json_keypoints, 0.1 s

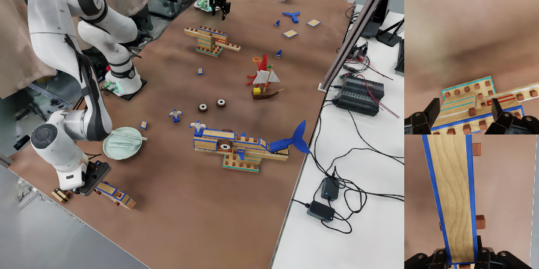R 304 -1071 73, -1 0 -100, 0 -100 0, 32. L 261 87 197, -2 0 -100, 97 -25 -2, 74. Camera 838 -1160 901, -28 50 -82, 88 48 -1
{"right": {"points": [304.4, -1071.1, 192.9, 303.7, -1045.2, 72.9, 303.7, -1097.6, 73.0]}, "left": {"points": [263.7, 86.9, 317.2, 306.8, 74.8, 196.3, 215.6, 98.4, 198.1]}}

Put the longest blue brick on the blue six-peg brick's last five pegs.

{"right": {"points": [300.5, -1064.8, 214.0, 299.8, -1054.4, 94.0, 299.8, -1074.7, 93.9]}, "left": {"points": [263.7, 86.9, 317.2, 307.0, 74.8, 196.4, 215.7, 98.6, 198.1]}}
